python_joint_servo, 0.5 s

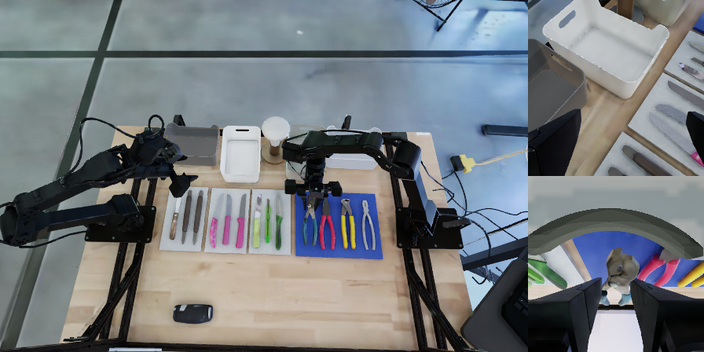R joints -25 124 85 -70 -36 -121, 57 -120 53, -64 3 -77, -3 -100 -1, 29. L joints 34 40 38 -42 1 0, 127 257 192, 38 -60 -71, -84 -54 0, 72. Camera -290 25 1024, 43 1 -90, 2 -100 0
right.servo_j([-0.431, 2.157, 1.484, -1.223, -0.627, -2.118])
right.gripper.move(0.029)
left.servo_j([0.595, 0.700, 0.666, -0.735, 0.014, -0.002])
left.gripper.move(0.072)

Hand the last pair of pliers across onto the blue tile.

right.servo_j([-0.429, 2.198, 1.454, -1.152, -0.626, -2.122])
right.gripper.move(0.000)
left.servo_j([0.596, 0.701, 0.668, -0.735, 0.016, 0.001])
